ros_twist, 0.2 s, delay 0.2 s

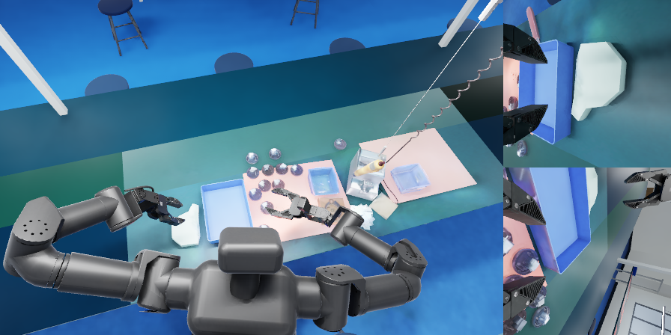R 421 -71 127, 34 89 -32, 94 -29 20, 74. L 306 286 164, 17 -47 -86, 94 34 0, 61. Camera -90 -11 1272, 50 2 -87, 8 -100 2

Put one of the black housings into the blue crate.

right_twist: {linear: {x: -0.001, y: 0.008, z: -0.102}, angular: {x: -0.52, y: 0.68, z: -0.89}}
right_gripper: {position: 0.075}
left_twist: {linear: {x: 0.000, y: 0.000, z: 0.000}, angular: {x: 0.00, y: 0.00, z: 0.00}}
left_gripper: {position: 0.060}
